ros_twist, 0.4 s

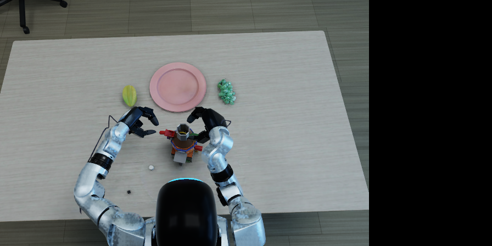R 324 -19 224, -1 90 -43, 100 1 -1, 48, tips -53 54 120, -53 110 128, -62 41 42. L 353 105 174, -23 -76 -61, 96 -28 -1, 18, tips 5 75 131, 5 96 127, 45 43 58. Camera -10 0 1082, 38 0 -92, -4 -100 -1

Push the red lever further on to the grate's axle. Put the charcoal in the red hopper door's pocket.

right_twist: {linear: {x: 0.001, y: 0.000, z: 0.003}, angular: {x: 0.00, y: -0.01, z: 0.00}}
right_gripper: {position: 0.055}
right_thumb: {thumb_x: 0.000, thumb_y: 0.000, thumb_z: 0.000}
right_index: {index_x: 0.000, index_y: 0.000, index_z: 0.000}
right_middle: {middle_x: 0.000, middle_y: 0.000, middle_z: 0.000}
left_twist: {linear: {x: 0.000, y: 0.000, z: 0.000}, angular: {x: 0.00, y: 0.00, z: 0.00}}
left_gripper: {position: 0.023}
left_thumb: {thumb_x: 0.000, thumb_y: 0.000, thumb_z: 0.000}
left_index: {index_x: 0.000, index_y: 0.000, index_z: 0.000}
left_middle: {middle_x: 0.000, middle_y: 0.000, middle_z: 0.000}
